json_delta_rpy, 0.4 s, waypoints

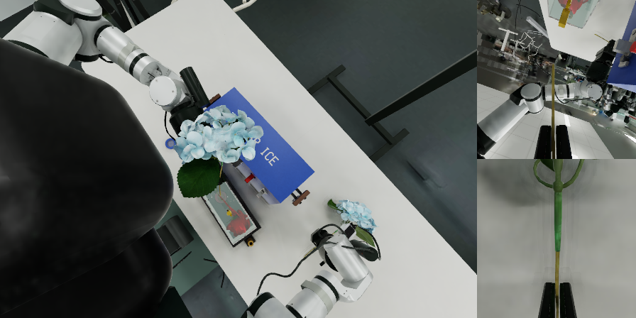R 381 -400 33, 11 1 -99, 6 -100 0, 3. L 207 -35 325, -11 -94 -31, 94 0 -34, 3. Camera 202 -124 894, 12 18 -98, 82 -58 0

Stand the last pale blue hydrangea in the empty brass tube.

{"right": {"position": {"x": -1.3, "y": -2.7, "z": 20.2}, "rotation": {"roll": -0.2, "pitch": 0.0, "yaw": -0.1}, "grip": 0.00}, "left": {"position": {"x": -0.1, "y": 0.0, "z": 0.2}, "rotation": {"roll": 0.0, "pitch": 0.1, "yaw": 0.0}, "grip": 0.00}}
